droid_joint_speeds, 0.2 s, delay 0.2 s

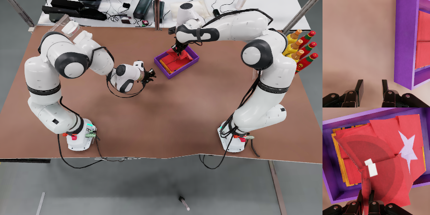R joints 8 30 29 -97 -14 120 18, 543 -158 174, -2 0 -100, 43 -90 -1, 12. L joints -42 30 -12 -138 -4 205 -80, 391 34 71, 36 -49 -79, 47 -64 61, 28. Camera -245 -20 1088, 36 -1 -93, 1 -100 1

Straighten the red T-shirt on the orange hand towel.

[-0.23, 0.00, 0.06, 0.18, 0.20, -0.33, -0.43, 1.00, 0.00, 0.00, 0.00, 0.00, 0.00, 0.00, 0.00, 0.68]
